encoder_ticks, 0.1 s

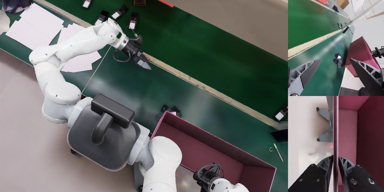R joints -59 80 5 -137 11 -41 37, 8 -418 256, -1 14 -99, 100 2 -1, 11. L joints 54 -35 -43 -102 -88 59 -26, 357 40 205, -5 -88 -47, -55 -37 75, 80. Camera 60 -103 1126, 15 9 -98, 49 -87 0
1382,2962,2110,484,2176,1587,2468,11,2658,1649,1563,886,1046,2720,1756,80

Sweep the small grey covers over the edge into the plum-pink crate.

1462,3007,1992,502,2046,1530,2459,0,2441,1574,1803,973,900,2724,1830,80
